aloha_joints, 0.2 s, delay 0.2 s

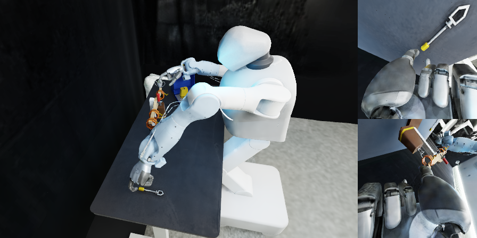R joints 15 -42 90 98 -93 22 -6, 507 -253 206, 32 77 -55, -91 41 6, 58, tips -61 -58 201, -58 -126 201, -27 -76 98, -7 -80 92, 11 -87 83. L joints 111 -14 -94 61 21 -9 -29, 550 418 54, -1 -3 -100, 26 96 -3, 33, tips -49 75 197, -48 117 197, -22 76 100, -3 78 94, 16 85 83. Camera 309 932 973, 7 -74 -67, -100 -10 0
[1.934, -0.240, -1.649, 1.069, 0.363, -0.161, -0.506, 0.34, -0.049, 0.075, 0.197, -0.048, 0.117, 0.197, -0.022, 0.076, 0.100, -0.003, 0.078, 0.094, 0.016, 0.085, 0.083, 0.265, -0.728, 1.566, 1.718, -1.626, 0.382, -0.113, 0.61, -0.061, -0.058, 0.201, -0.058, -0.126, 0.201, -0.027, -0.076, 0.098, -0.007, -0.080, 0.092, 0.011, -0.087, 0.083]

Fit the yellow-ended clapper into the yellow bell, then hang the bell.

[1.934, -0.240, -1.649, 1.069, 0.363, -0.161, -0.506, 0.37, -0.049, 0.075, 0.197, -0.048, 0.117, 0.197, -0.022, 0.076, 0.100, -0.003, 0.078, 0.094, 0.016, 0.085, 0.083, 0.173, -0.731, 1.681, 1.785, -1.605, 0.384, -0.179, 0.64, -0.061, -0.058, 0.201, -0.057, -0.126, 0.201, -0.027, -0.076, 0.098, -0.007, -0.080, 0.092, 0.011, -0.087, 0.083]
